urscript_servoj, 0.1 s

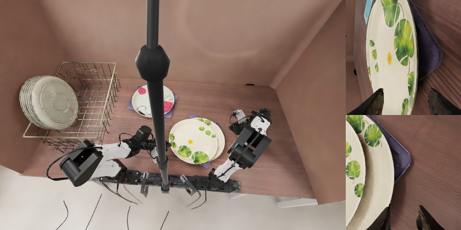R joints -36 97 66 -50 -32 -61, 317 -369 109, 41 34 -85, 47 -87 -12, 21. L joints -37 69 14 15 35 103, 168 5 82, 18 -83 -52, -31 46 -83, 43. Camera -180 -30 964, 54 2 -84, 8 -100 2
servoj([-0.6272, 1.6900, 1.1509, -0.8761, -0.5552, -1.0669]) # right
rq_move(199) # right
servoj([-0.6537, 1.2041, 0.2407, 0.2696, 0.6024, 1.7951]) # left
rq_move(142) # left

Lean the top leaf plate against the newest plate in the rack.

servoj([-0.6280, 1.6900, 1.1509, -0.8761, -0.5557, -1.0670]) # right
rq_move(203) # right
servoj([-0.6634, 1.2388, 0.2411, 0.2629, 0.6153, 1.8062]) # left
rq_move(143) # left
